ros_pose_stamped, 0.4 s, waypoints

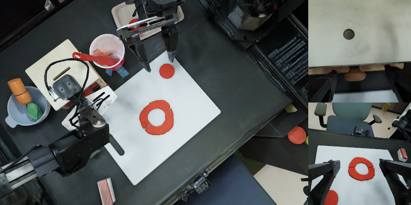R 11 -108 179, -86 30 -41, 19 94 29, 62. L 92 103 64, 64 -1 -77, 1 -100 3, 50. Camera -110 11 693, 10 -9 -99, -63 -78 0
right_pose: {position: {x: 0.0112, y: -0.1077, z: 0.1788}, orientation: {x: -0.005, y: -0.839, z: -0.175, w: 0.515}}
right_gripper: {position: 0.0620}
left_pose: {position: {x: 0.0917, y: 0.1028, z: 0.0644}, orientation: {x: 0.940, y: 0.011, z: 0.341, w: 0.010}}
left_gripper: {position: 0.0498}

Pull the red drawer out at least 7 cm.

right_gripper: {position: 0.0624}
left_pose: {position: {x: 0.0926, y: 0.1090, z: 0.0593}, orientation: {x: 0.940, y: 0.007, z: 0.342, w: 0.000}}
